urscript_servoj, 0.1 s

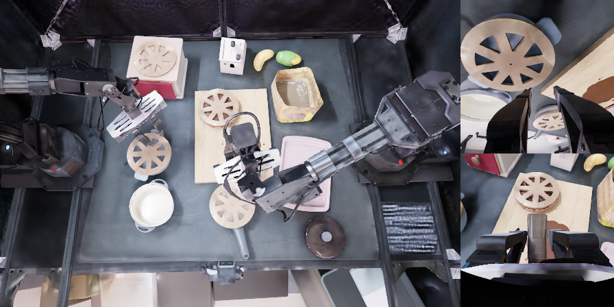R joints 24 18 3 -49 83 112, -30 -34 152, 72 21 -66, 28 -96 1, 24. L joints 16 -17 42 -16 56 -108, 17 186 115, -18 -22 -96, 65 -76 5, 25. Camera -282 -15 874, 32 0 -95, -2 -100 -1
servoj([0.4246, 0.3082, 0.0520, -0.8545, 1.4401, 1.9537]) # right
rq_move(150) # right
servoj([0.2711, -0.2937, 0.7278, -0.2774, 0.9782, -1.8914]) # left
rq_move(145) # left

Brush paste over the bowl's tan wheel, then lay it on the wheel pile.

rq_move(255) # right
servoj([0.2345, -0.3836, 0.8067, -0.2837, 1.0034, -1.7976]) # left
rq_move(149) # left
